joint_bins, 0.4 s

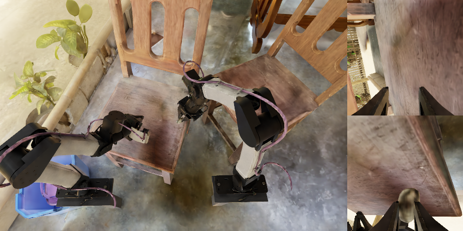R joints 28 105 69 -47 -23 75, 276 -87 578, -9 40 -91, -73 -65 -22, 14. L joints -38 84 18 32 1 88, 273 95 570, 65 -52 -56, -47 31 -83, 30. Camera -134 -44 1367, 47 -1 -88, -2 -100 0

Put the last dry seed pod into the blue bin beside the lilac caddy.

131 142 141 129 125 140 28 111 139 131 140 128 148 85
